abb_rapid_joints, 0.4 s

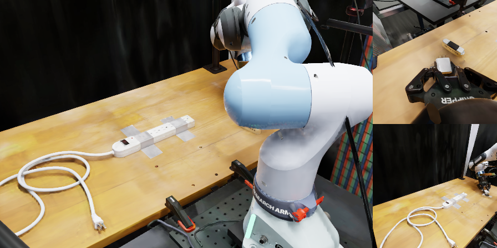R joints -32 73 -11 -53 3 78 -7, 412 -362 15, -65 37 -66, 55 84 -6, 43. Camera -348 492 726, 67 -49 -56, -59 -81 0
MoveAbsJ [-32.0,72.9,-11.2,-52.9,3.5,77.8,-6.5], vmax, fine, tool0;
g_MoveTo 42.9;

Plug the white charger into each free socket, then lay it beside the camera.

MoveAbsJ [-32.1,73.0,-11.2,-52.8,3.2,77.5,-7.2], vmax, fine, tool0;
g_MoveTo 2.6;
